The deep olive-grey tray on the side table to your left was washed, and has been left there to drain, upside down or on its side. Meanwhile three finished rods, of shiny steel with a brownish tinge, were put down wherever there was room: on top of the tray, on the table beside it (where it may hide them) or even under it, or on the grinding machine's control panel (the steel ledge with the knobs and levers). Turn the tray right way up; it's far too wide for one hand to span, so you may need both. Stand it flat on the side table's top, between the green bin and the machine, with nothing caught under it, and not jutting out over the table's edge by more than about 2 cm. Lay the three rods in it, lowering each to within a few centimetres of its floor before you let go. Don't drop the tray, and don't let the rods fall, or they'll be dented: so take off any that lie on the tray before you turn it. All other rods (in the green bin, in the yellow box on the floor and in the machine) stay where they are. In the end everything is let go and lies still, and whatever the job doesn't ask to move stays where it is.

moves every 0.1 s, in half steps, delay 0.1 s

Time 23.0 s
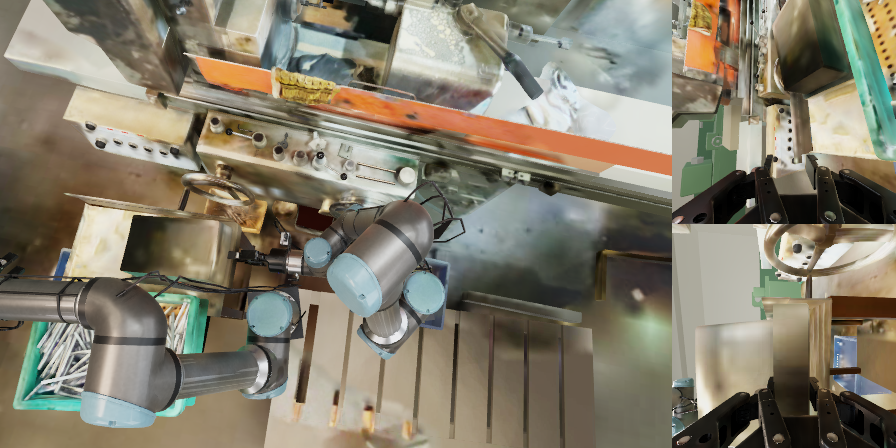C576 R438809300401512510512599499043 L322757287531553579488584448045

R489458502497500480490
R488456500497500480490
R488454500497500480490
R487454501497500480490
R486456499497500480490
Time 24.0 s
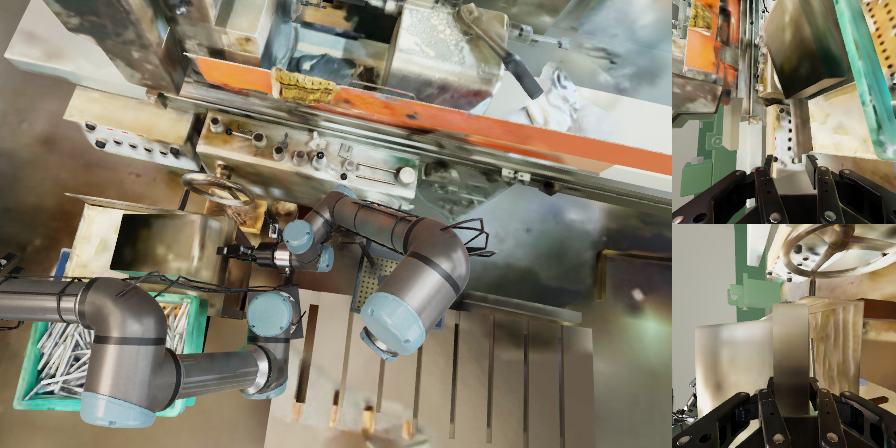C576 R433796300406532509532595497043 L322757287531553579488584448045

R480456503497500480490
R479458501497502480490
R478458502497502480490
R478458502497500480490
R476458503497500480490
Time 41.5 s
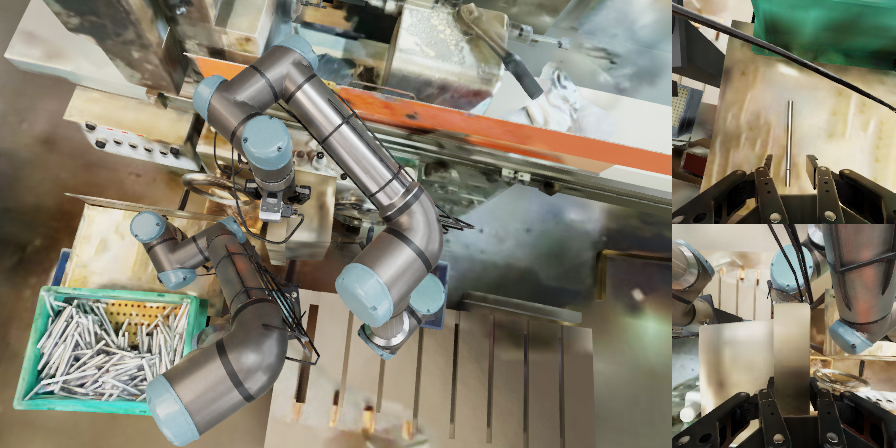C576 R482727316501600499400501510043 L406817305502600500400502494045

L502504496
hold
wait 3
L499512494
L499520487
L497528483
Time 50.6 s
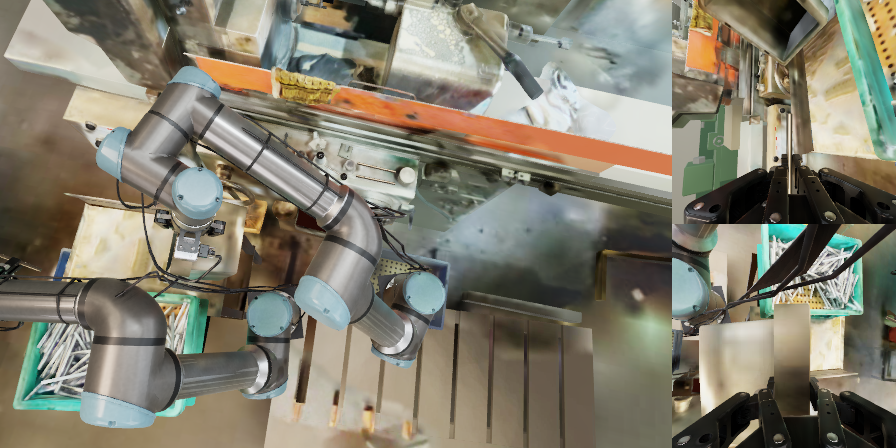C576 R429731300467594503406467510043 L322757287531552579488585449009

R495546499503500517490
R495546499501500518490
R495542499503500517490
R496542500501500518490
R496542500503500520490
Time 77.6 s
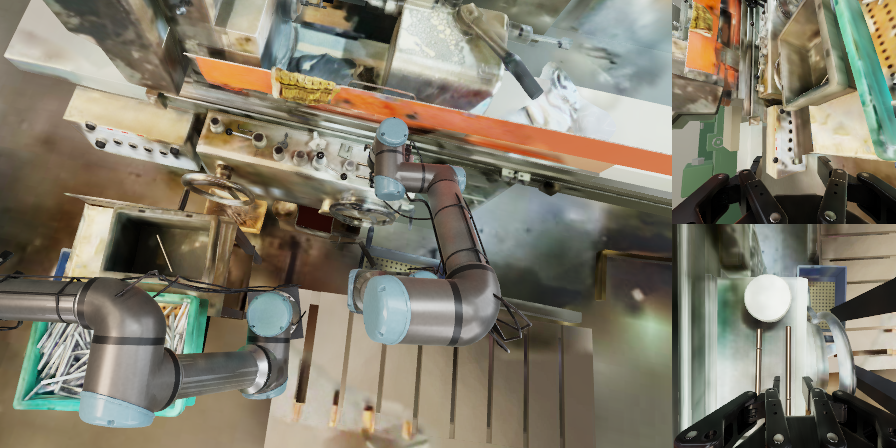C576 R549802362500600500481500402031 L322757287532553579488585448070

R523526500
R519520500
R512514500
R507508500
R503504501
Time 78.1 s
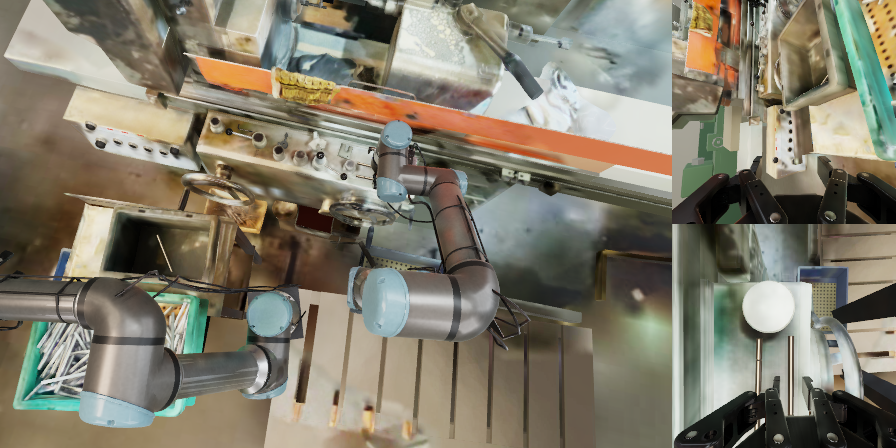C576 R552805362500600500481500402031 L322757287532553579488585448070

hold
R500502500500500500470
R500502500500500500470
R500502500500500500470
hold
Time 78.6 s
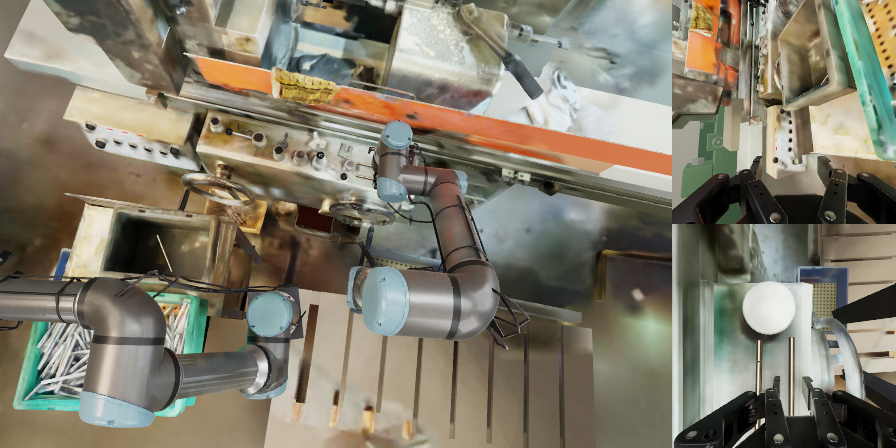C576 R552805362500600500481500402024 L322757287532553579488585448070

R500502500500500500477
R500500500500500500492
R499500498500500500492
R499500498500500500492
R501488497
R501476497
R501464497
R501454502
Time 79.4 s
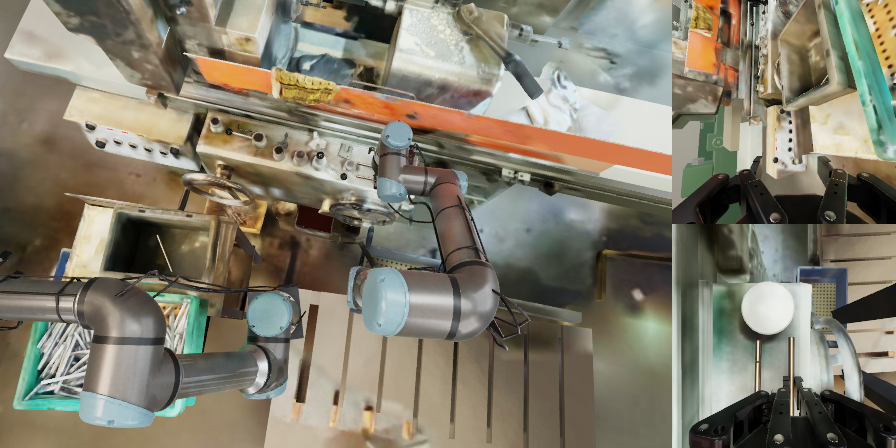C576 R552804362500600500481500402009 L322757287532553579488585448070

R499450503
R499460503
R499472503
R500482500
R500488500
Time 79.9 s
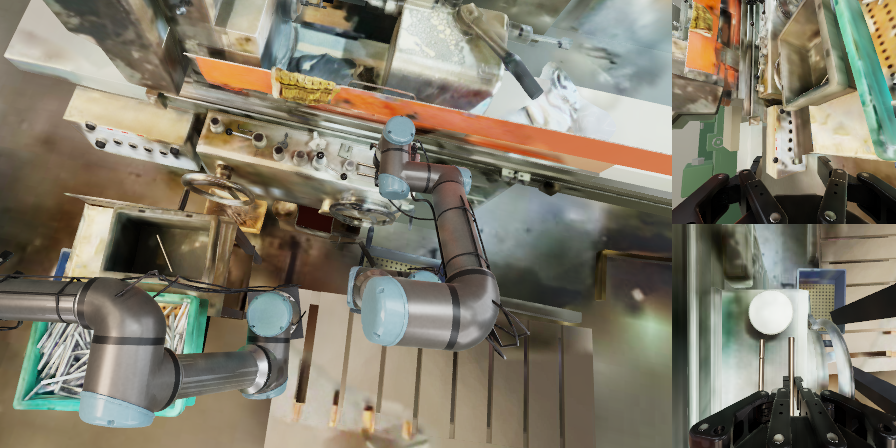C576 R552799362500600500481500402009 L322757287532553579488585448070

R500492500
R500494500
R498496501
R499496503
R499496503
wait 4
R494486487500498500492
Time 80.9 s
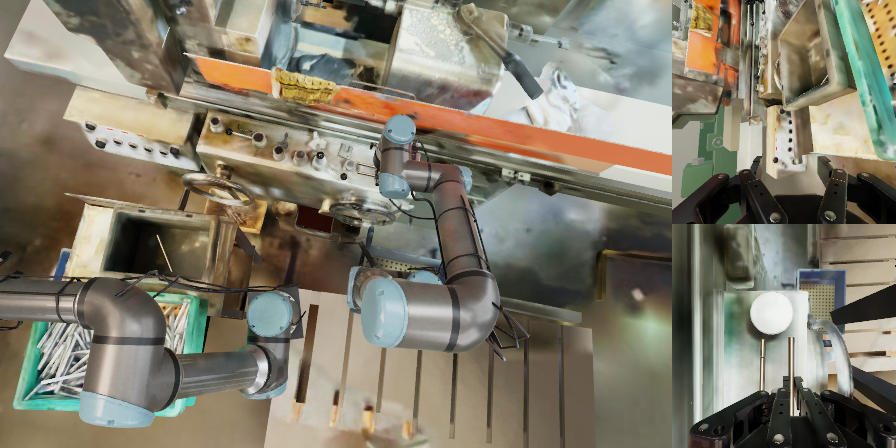C576 R552798362500600500481500402009 L322757287532553579488585448070

R479456454500492500492
R461418409500486500492
R447386359500478500492
R441372323500474500492
R446378311500474500492
R457404334500478500492
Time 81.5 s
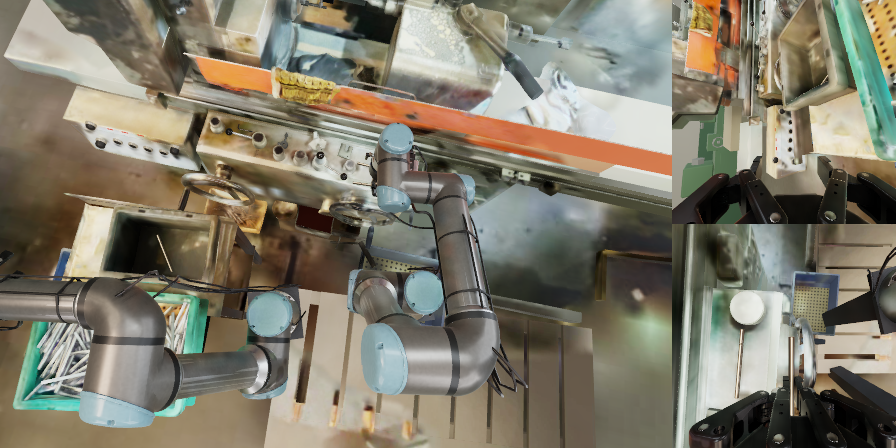C576 R545783345500600500490500400009 L322757287532553579488585448070

R472436381500484500492
R485464425500490500492
R492482460
R496492482
R498496492
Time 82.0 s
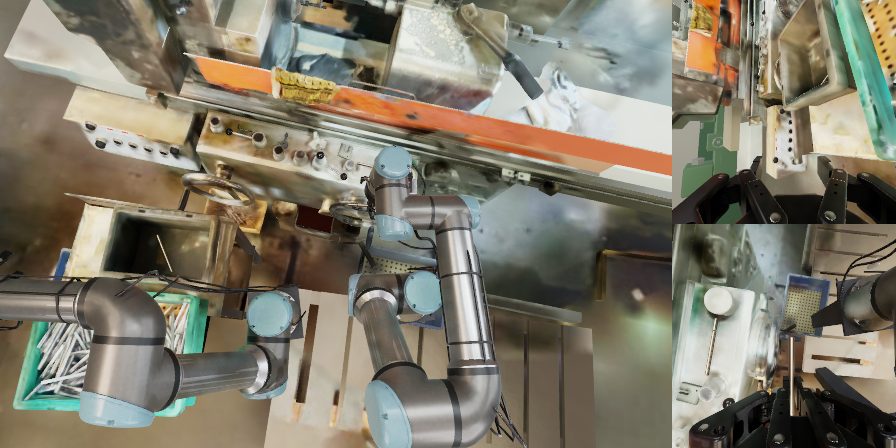C576 R542776330500600500497500400009 L322757287532553579488585448070

hold
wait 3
R495496503500496500492
R480482517500484500492
R454464535500466500492
R416444558499444498492
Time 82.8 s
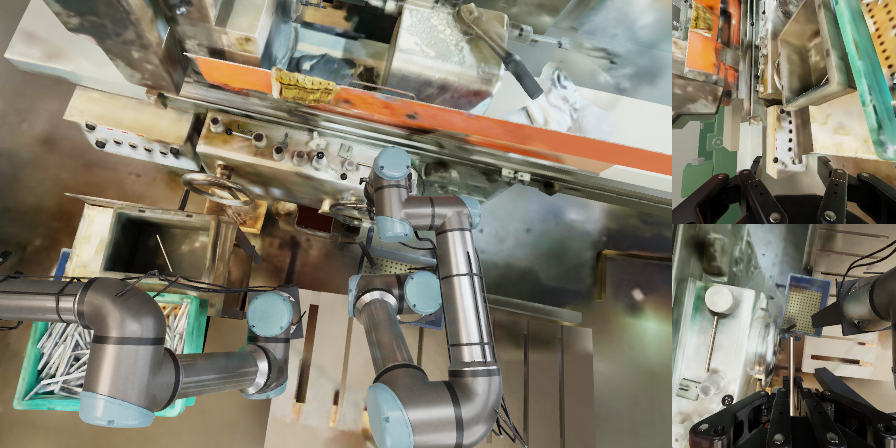C576 R540774331500600501501501400009 L322757287532553579488585448070

R372426578499420498492
R320416593500398500492
R263416595500380500492
R300438572500402500492
R254450561500394500492
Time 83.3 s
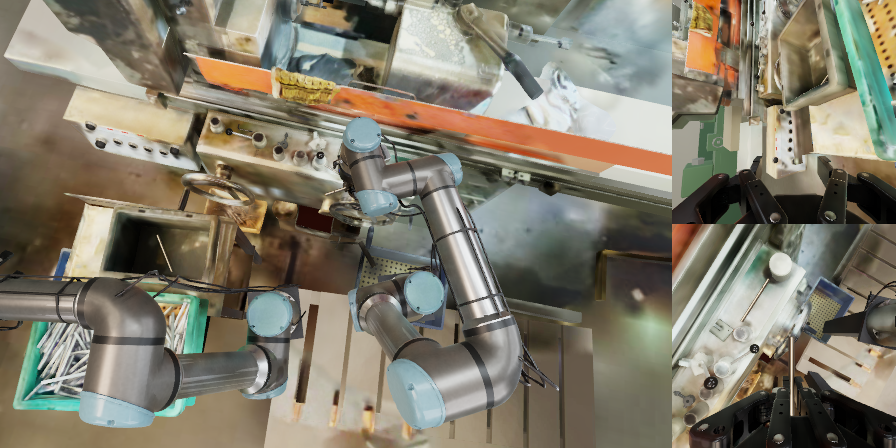C576 R517762343500600500547500411009 L322757287532553579488585448070

R207468538500384500492
R257480524500406500492
R204494495500392500492
R279502487500420500492
R226518454500406500492
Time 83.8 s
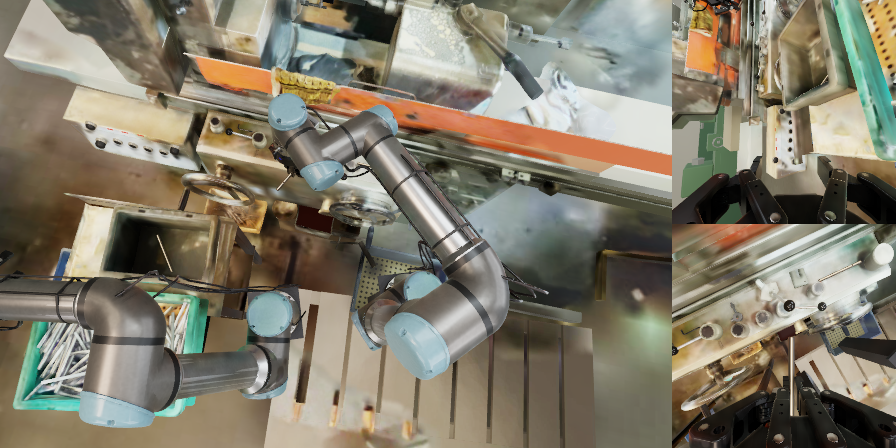C576 R478758348500600500585500447009 L322757287532553579488585448070

R291520456500428500492
R239536418500412500492
R300532430500432500492
R255550387500418500492
R315542407500438500492
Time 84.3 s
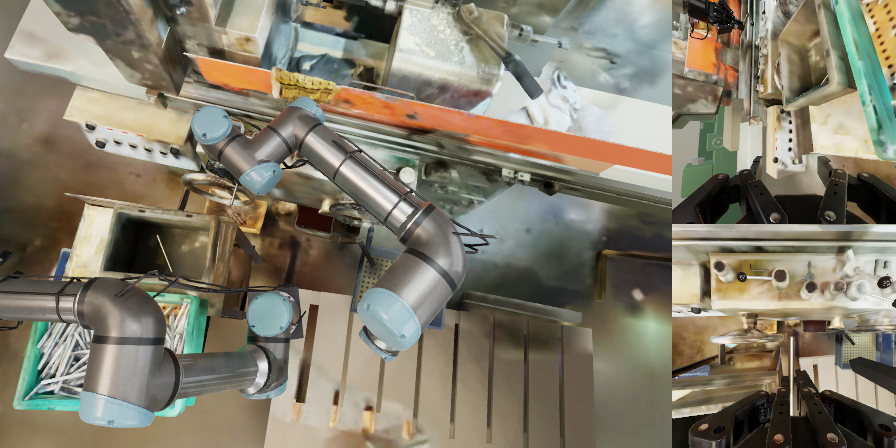C576 R444761339500600500599500486009 L322757287532553579488585448070

R282560368500426500492
R337548393500444500492
R317562361500434500492
R317570342500432500492
R355558370500446500492
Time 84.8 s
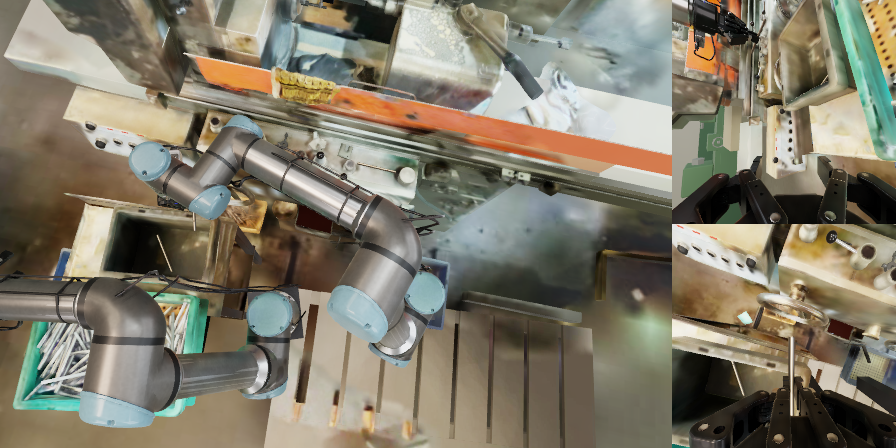C576 R415769321500600500598500521009 L322757287532553579488585448070

R370558371499450498492
R403546398499462498492
R435534427499474498492
R460524454499484498492
R478516476500490500492
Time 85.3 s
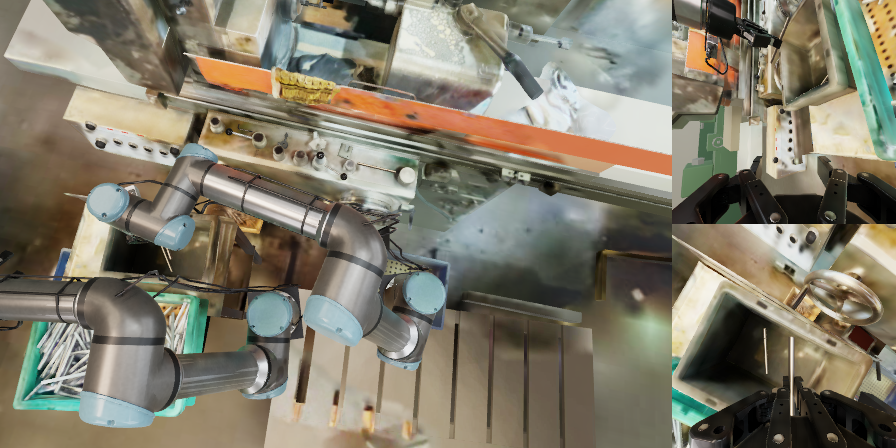C576 R399775305500600500591500541009 L322757287532553579488585448070

R490510487
R495506496
R496504498
R498506501
R500506500
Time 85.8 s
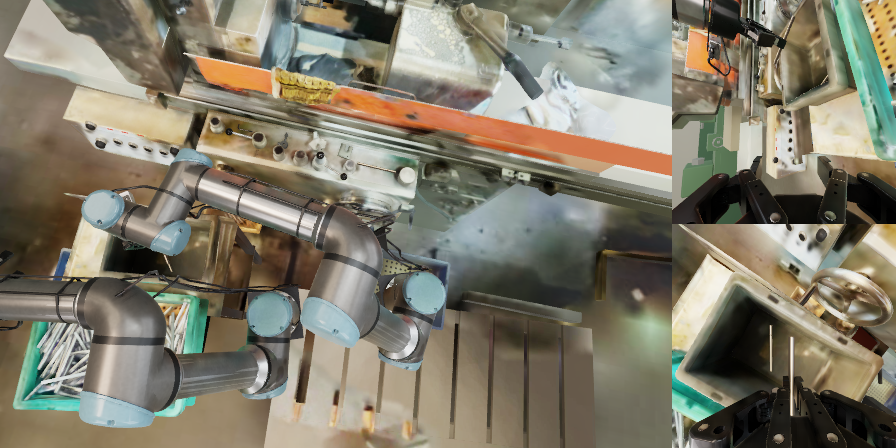C576 R398776303500600500590500543009 L322757287532553579488585448070

R500506500
R500506500
R500506500
R500506500
R500504500
R500504500
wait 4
R494526501
R482590504
R473670505
R470740504
R478708502
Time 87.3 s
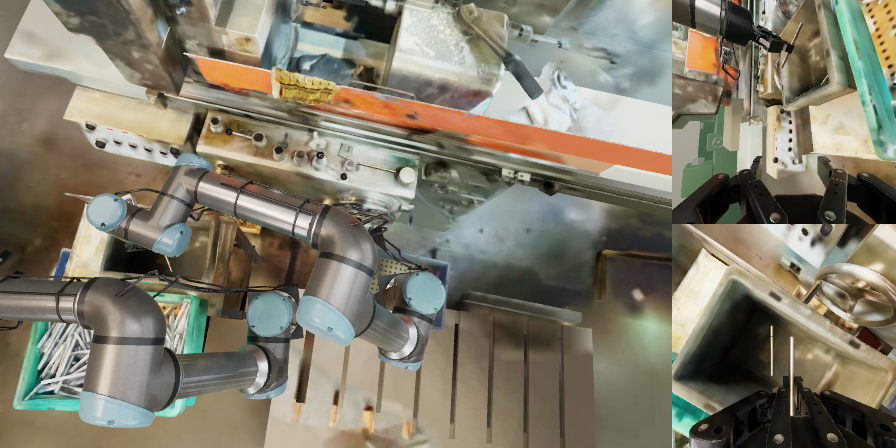C576 R395789304500600500590500544009 L322757287532553579488585448070

R487716498
R495676496
R500628496
R501582497
R501544497
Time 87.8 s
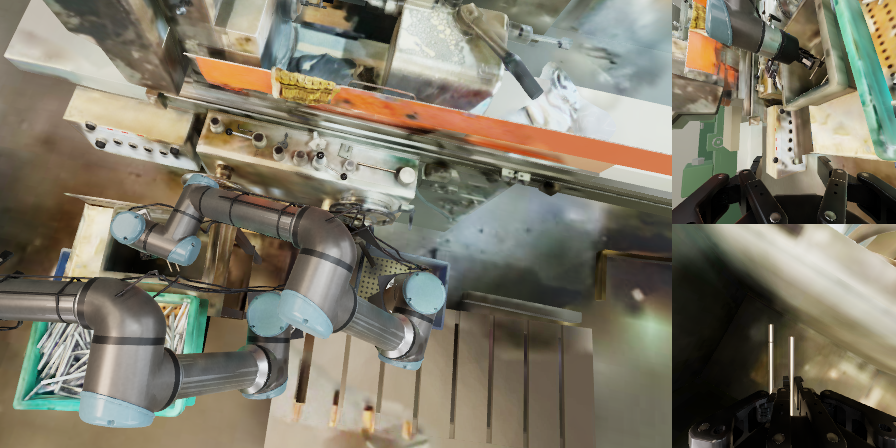C576 R393817303500600500590500544009 L322757287532553579488585448070

R499522498
R500510500
R500504500
hold
R500508500
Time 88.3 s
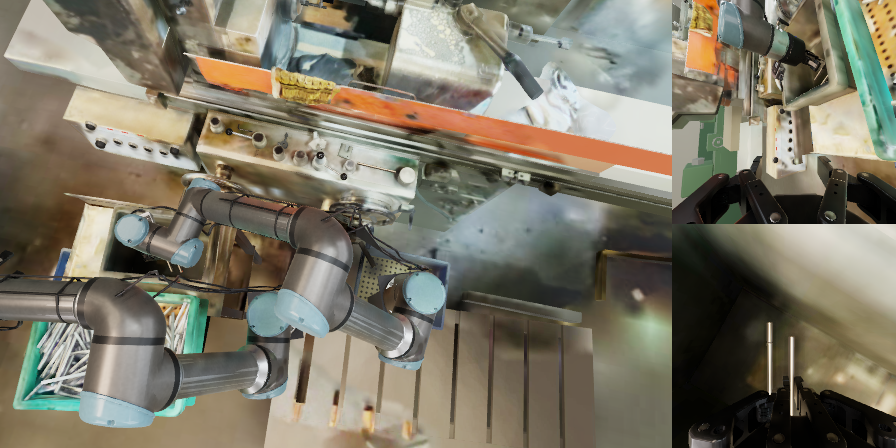C576 R393819303500600500590500544009 L322757287532553579488585448070

R500514500
R500520500
R500516500
R500514500500500500514
R500508500500500500513
R500506500500500500513
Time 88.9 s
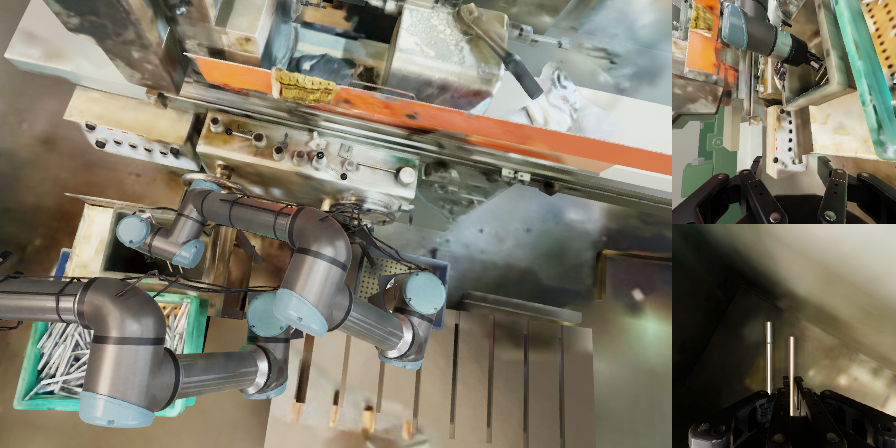C576 R394822303500600500590500544009 L322757287532553579488585448070

R500504500500500500513
R500490500500500500540
R500476500500500500540
R500464500500500500540
R498452501500500500540
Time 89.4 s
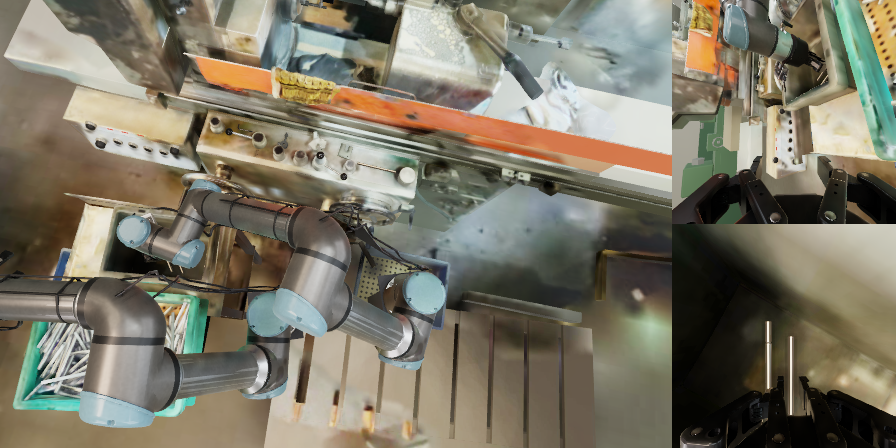C576 R394822303501600500590499544029 L322757287532553579488585448070

R498454501500500500540
R498466501500500500537
R498476501500500500522
R498484501501500502519
R498488501499500503516
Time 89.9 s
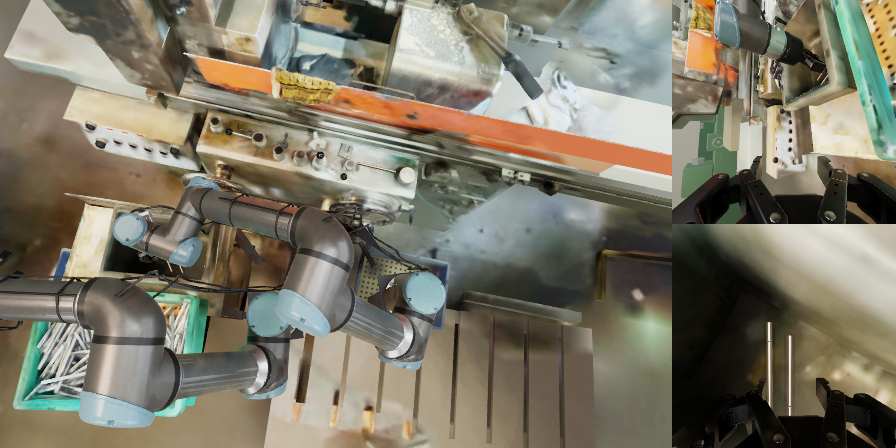C576 R394817303501600500590499544074 L322757287532553579488585448070

R498490501499500503507
R498492501
R498492501
R499492503
R499494503
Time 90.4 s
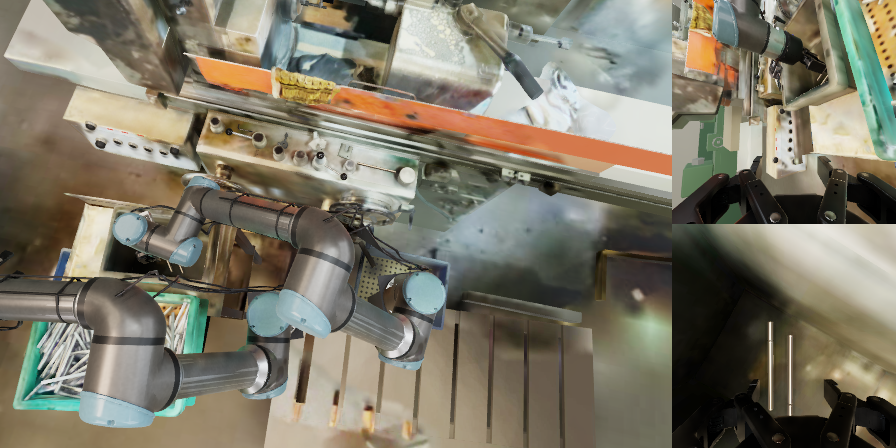C576 R394817303500600500590500544081 L322757287532553579488585448070

R499494503
R498496501
R498496501
R498496501
R498496501
R498496501
R498496501
R498496501
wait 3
R501476502
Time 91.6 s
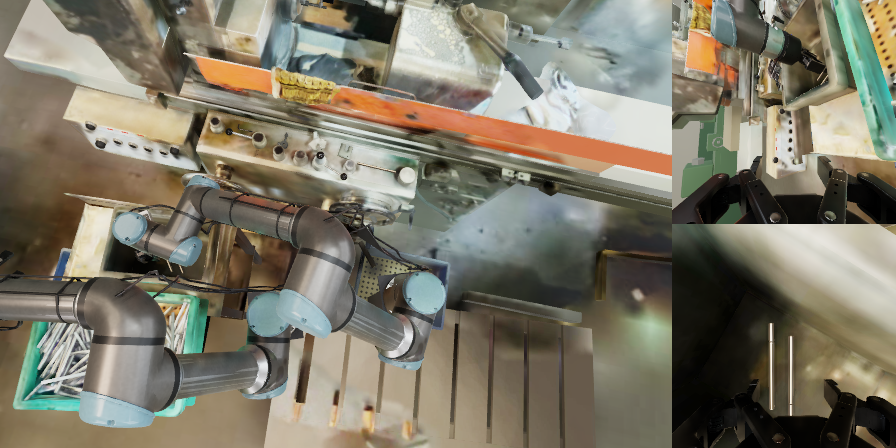C576 R393816303500600500590501544081 L322757287532553579488585448070

R501420502
R507346503
R516282500
R527252498
R530280496
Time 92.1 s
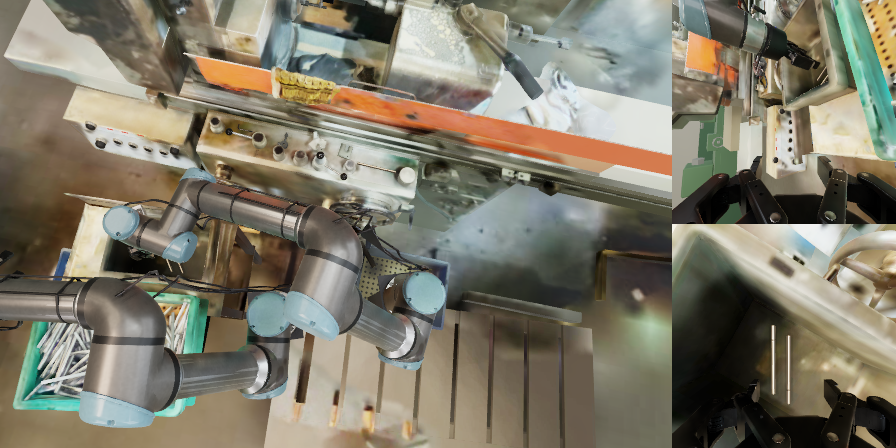C576 R394797303500600500590500544081 L322757287532553579488585448070

R526340496
R518402496
R511448498
R506476499
R503490501
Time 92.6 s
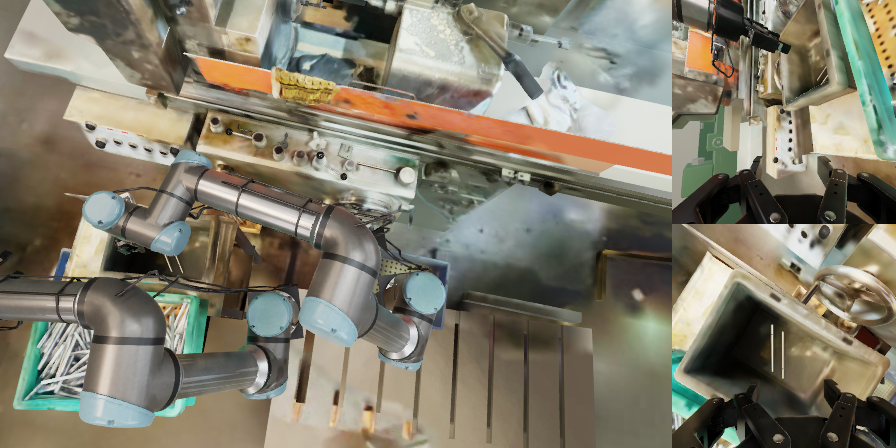C576 R397777303500600500590501544081 L322757287532553579488585448070

hold
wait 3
R510496513502504499500
R540482546502516499500
R586462595500534500500
R648442647500558500500
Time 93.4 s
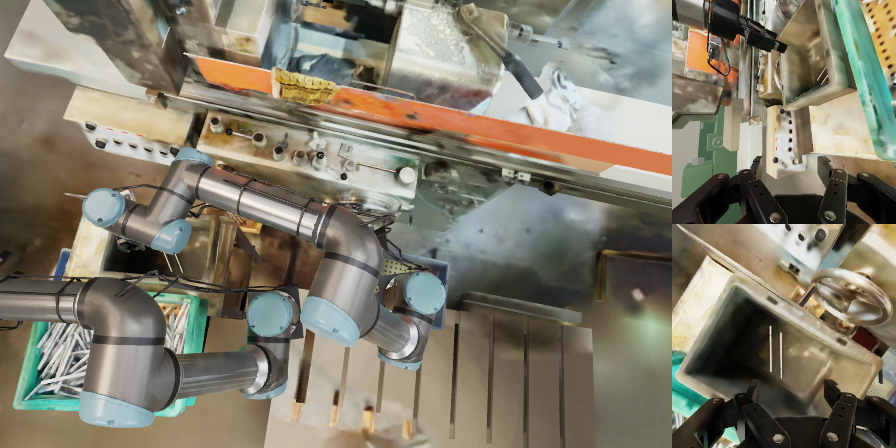C576 R400775306500600500592500540081 L322757287532553579488585448070

R716424689500580500500
R686438656499568498500
R737432667499584498500
R681454617499564498500
R740450625500582500500
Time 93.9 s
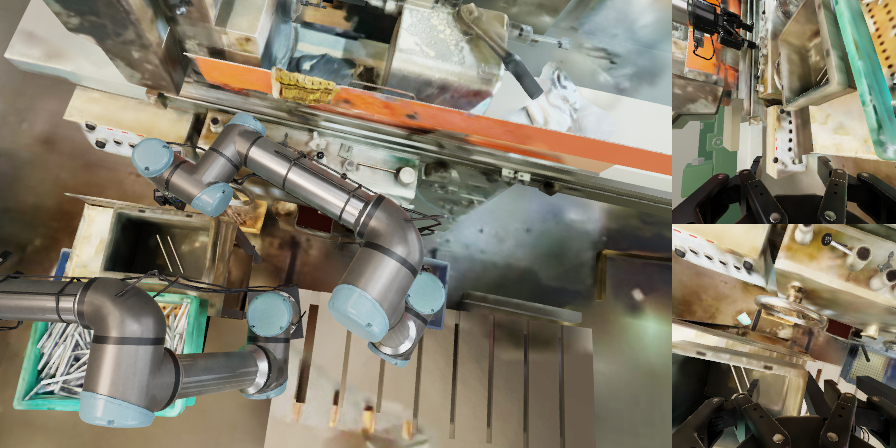C576 R428765331500600500600500504081 L322757287532553579488585448070

R688466589500564500500
R755464593500586500500
R698476564500566500500
R761480559500590500500
R702490539500570500500
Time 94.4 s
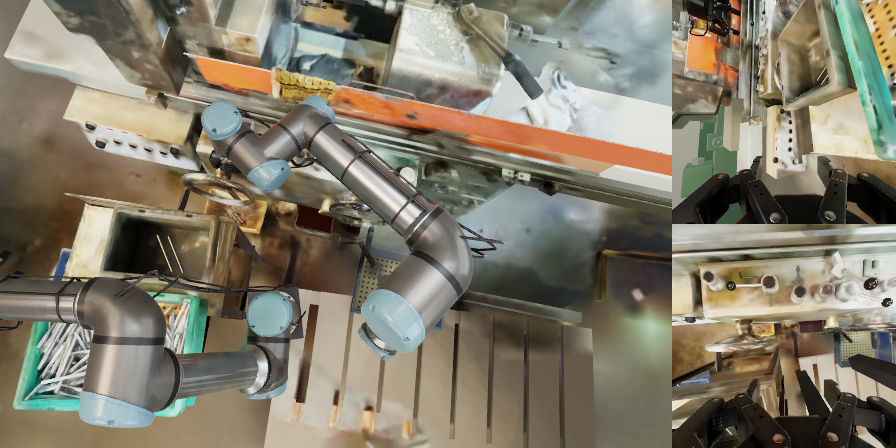C576 R461759345500600500594500466081 L322757287532553579488585448070

R758498523500592500500
R792514498500608500500
R740518490498590501500
R756536463498602501500
R751556439498608501500
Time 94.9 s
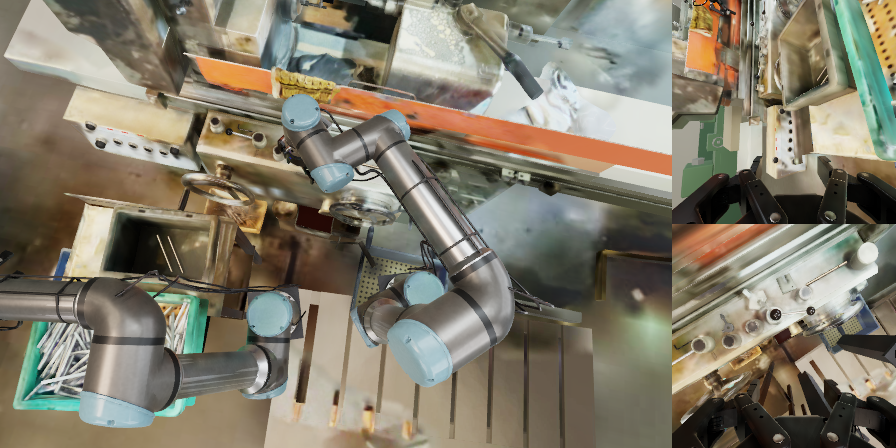C576 R496758348500600501571501429081 L322757287532553579488585448070

R693550444497588499500
R686564429499592498500
R667574420499590498500
R650582416500590500500
R627580420500580500500
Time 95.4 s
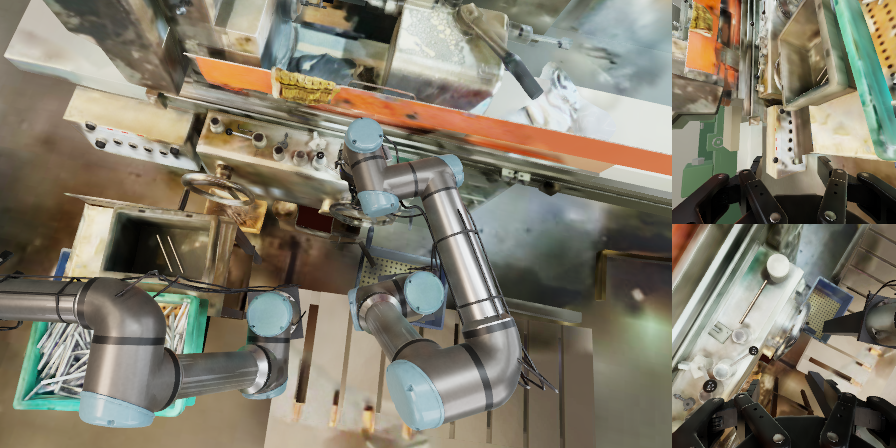C576 R530767338500600500524500403081 L322757287532553579488585448070

R593568437500562500500
R557548456498542501500
R531530474498524501500
R515518486498512501500
R508510493498506501500
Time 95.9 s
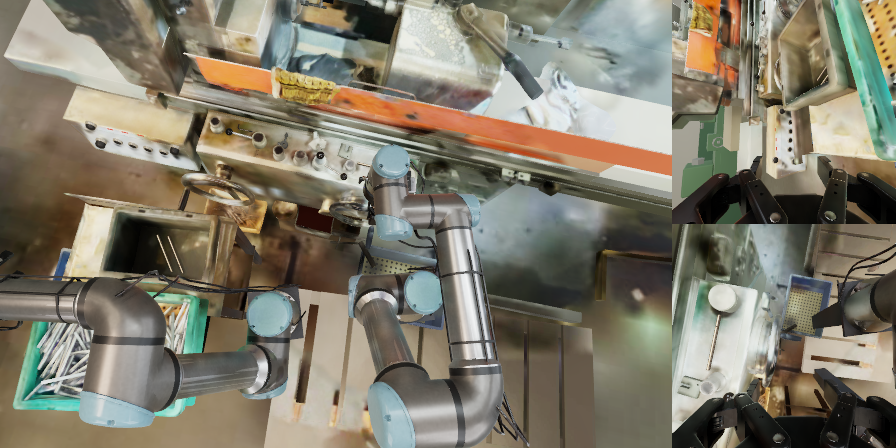C576 R541775330500600500498500400081 L322757287532553579488585448070

R502506496
R501504497
R499504498
R499504498
R499504498
R499504498
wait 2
R500510516500502500500
R502530562500508500500
R509560619500516500500
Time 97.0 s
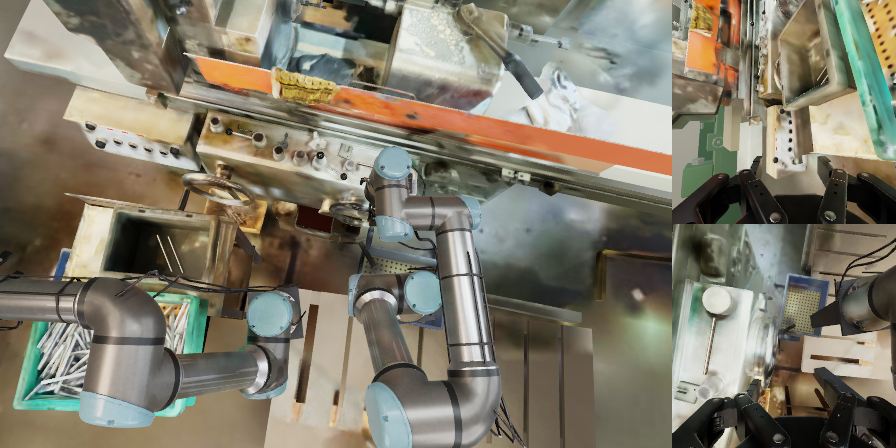C576 R542776331500600500496500400081 L322757287532553579488585448070

R515598671500524500500
R522630697500530500500
R525644695502532499500
R522630660502526499500
R517594609502518499500
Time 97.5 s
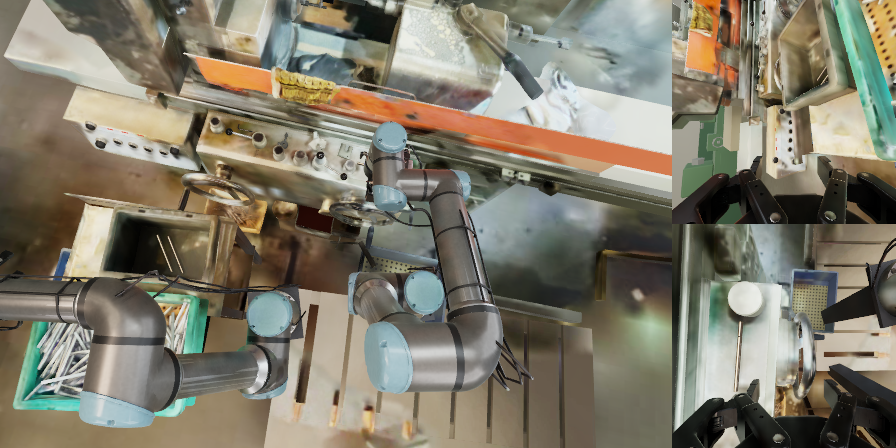C576 R544792356500600500483500401081 L322757287532553579488585448070

R512558565500512500500
R507530535
R504514518
R502506511
R501502506
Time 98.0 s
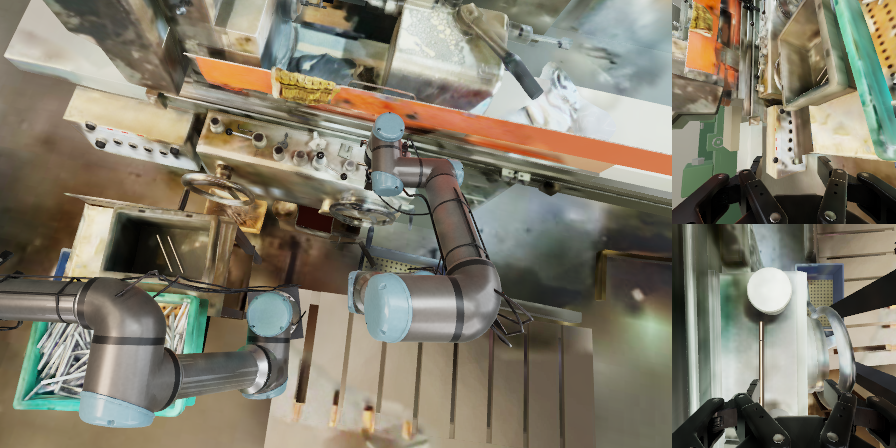C576 R546800364500600500478500402081 L322757287532553579488585448070

R500500504
R500498504
R500498504
R500498504
R500498504
R500498504
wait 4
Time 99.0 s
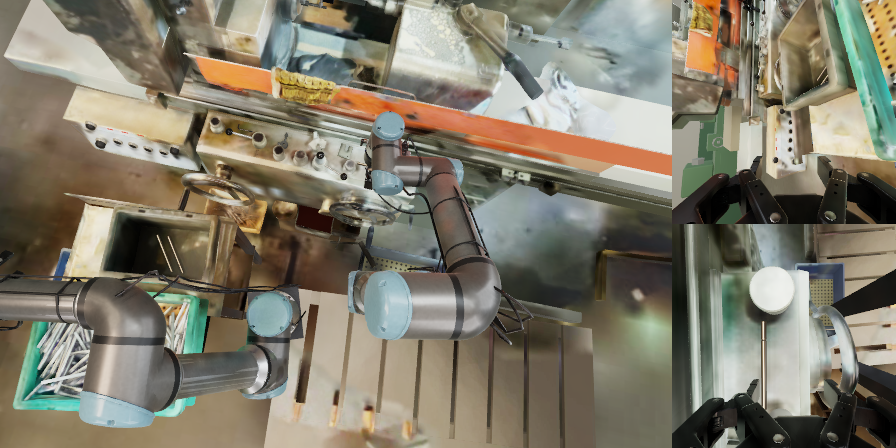C576 R546800365500600500478500402081 L322757287532553579488585448070

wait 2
R509508499
R519516500
R527524502
R532530502
R530528503
R526534501
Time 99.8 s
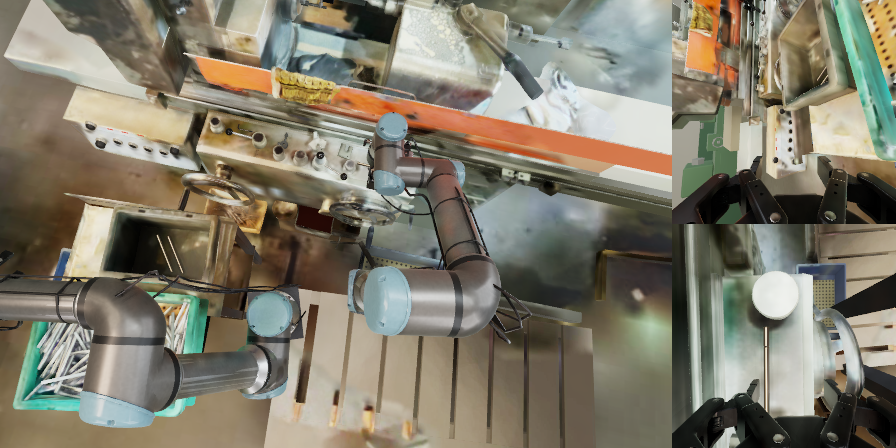C576 R549802365500600500478500402081 L322757287532553579488585448070

R520538497
R514538496
R509530495
R505522497
R502512487
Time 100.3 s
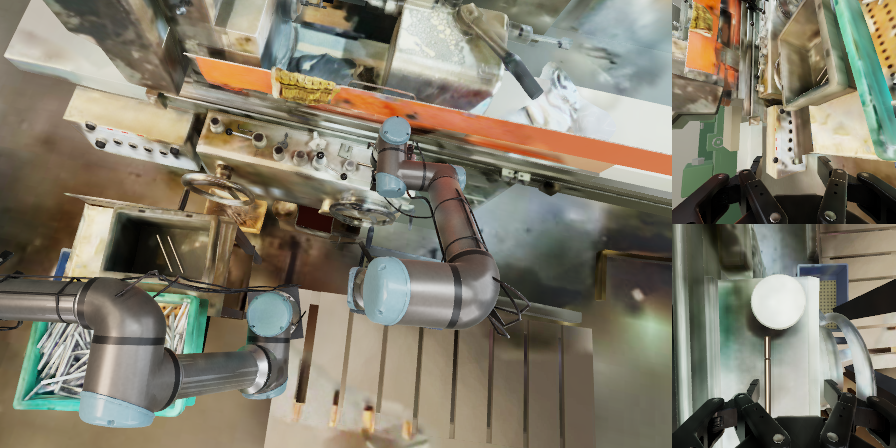C576 R551807365500600500478500402081 L322757287532553579488585448070

R499508479
R497504469
R495502465
R496500463
R495500461
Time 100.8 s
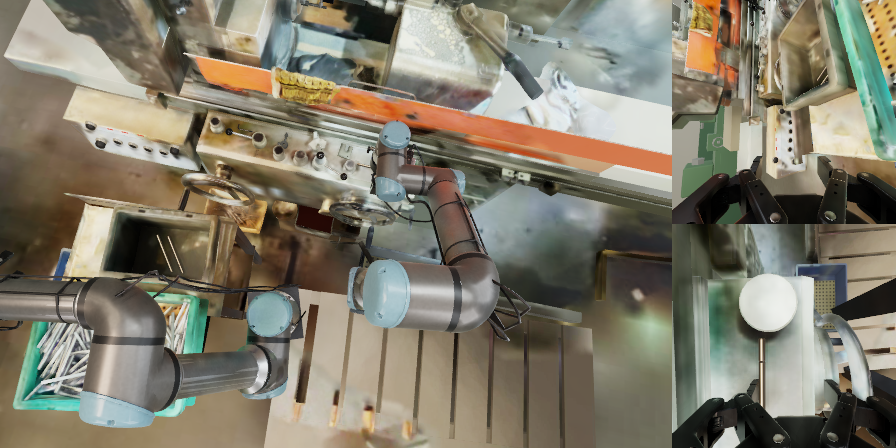C576 R551808362500600500478500402081 L322757287532553579488585448070

R496500467
R497502476
R493492492
R490484506
R486476516
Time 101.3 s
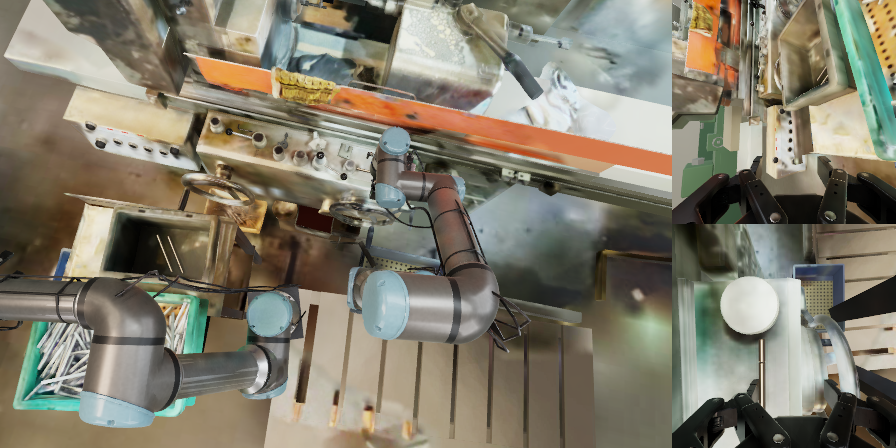C576 R551808359500600500478500402081 L322757287532553579488585448070

R484468524
R483468527
R483466527
R484466528
R483466527
